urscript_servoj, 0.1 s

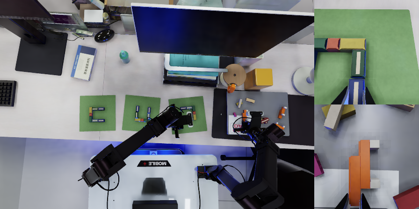R joints -46 85 43 -24 -22 -41, 261 -486 31, 49 -2 -87, 0 -100 2, 11. L joints -53 124 82 -6 19 25, 277 -164 20, 7 -71 -70, -100 -10 0, 15. Camera 273 4 958, 9 -3 -100, -1 -100 3
servoj([-0.8108, 1.4890, 0.7495, -0.4133, -0.3825, -0.7235]) # right
rq_move(224) # right
servoj([-0.9246, 2.1622, 1.4284, -0.1004, 0.3313, 0.4427]) # left
rq_move(212) # left

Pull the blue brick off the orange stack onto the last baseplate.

servoj([-0.8113, 1.4928, 0.7439, -0.4078, -0.3928, -0.7230]) # right
rq_move(255) # right
servoj([-0.9265, 2.1833, 1.4351, -0.0810, 0.3368, 0.4416]) # left
rq_move(255) # left
